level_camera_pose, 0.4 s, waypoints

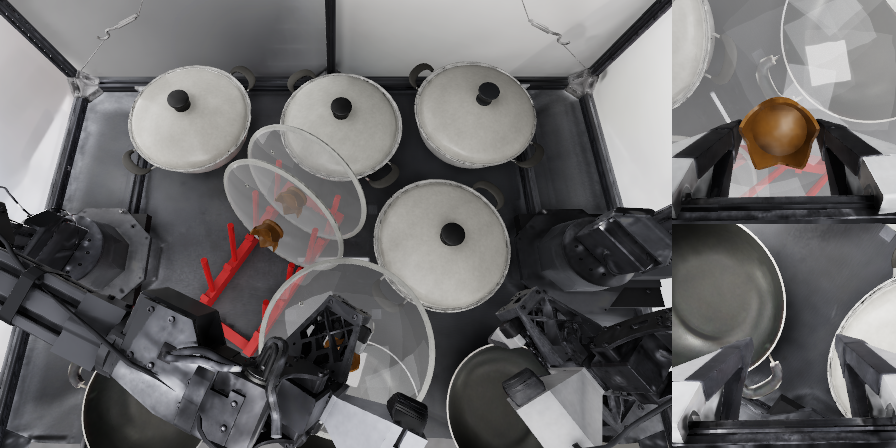R 229 470 -45, -19 97 -14, -59 0 81, 56. L 8 459 -39, 31 95 8, -47 23 -85, 50. Camera 691, 0 96 28, 100 0 0
R557617239481597486441500581056 L502615240531595508453523415050

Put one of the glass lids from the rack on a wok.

R557617239481597486441500581057 L508631227521597491460500408030
